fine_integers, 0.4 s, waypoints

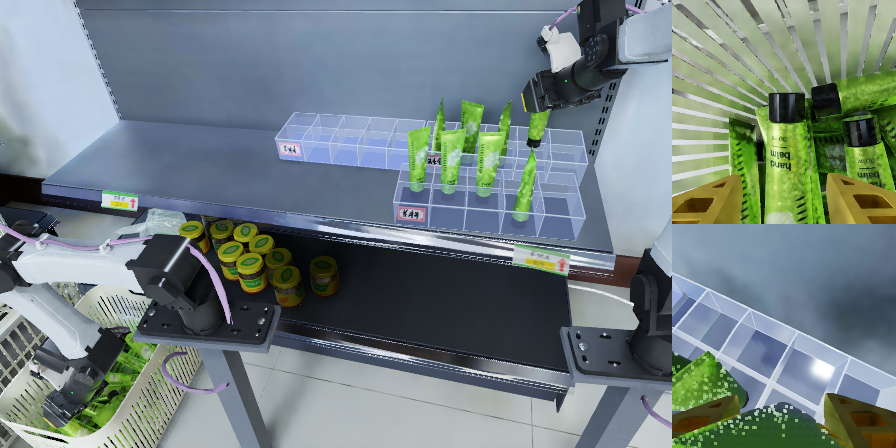R 453 -219 602, 70 27 -66, 36 -93 0, 38. L -9 709 128, -13 62 -77, 94 -16 -29, 38. Camera -416 1 1016, 75 17 -64, 16 -98 -8
45336,-21911,60162,-26862,-5084,-12149,3787,-926,70884,12847,-19822,-15099,-3829,3821

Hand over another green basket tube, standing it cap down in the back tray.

44941,-21974,55362,-27028,-5066,-11691,0,-1914,70727,9447,-20275,-15617,-3065,3787
